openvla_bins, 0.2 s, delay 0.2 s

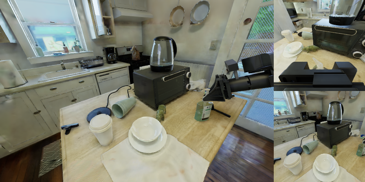R 335 36 474, -75 19 64, 53 -40 75, 24. Camera 398, -7 -89 -46

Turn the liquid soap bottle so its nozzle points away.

128 128 128 130 152 140 0
